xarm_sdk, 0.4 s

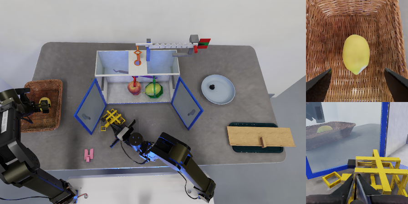R 317 133 55, 64 76 -14, 76 -65 -8, 3. L 403 487 105, 51 4 -86, 9 -100 1, 74. Camera 7 -18 1002, 42 -6 -91, -3 -100 5
right.set_servo_cartesian([317.2, 133.3, 54.7, -151.6, -80.6, 21.3])
right.set_gripper_position(29)
left.set_servo_cartesian([403.1, 486.5, 105.0, 179.4, -30.4, 5.3])
left.set_gripper_position(737)

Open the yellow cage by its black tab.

right.set_servo_cartesian([329.8, 124.0, 79.3, -105.9, -60.7, -22.6])
right.set_gripper_position(0)
left.set_servo_cartesian([403.1, 486.5, 104.9, 179.4, -30.5, 5.3])
left.set_gripper_position(738)
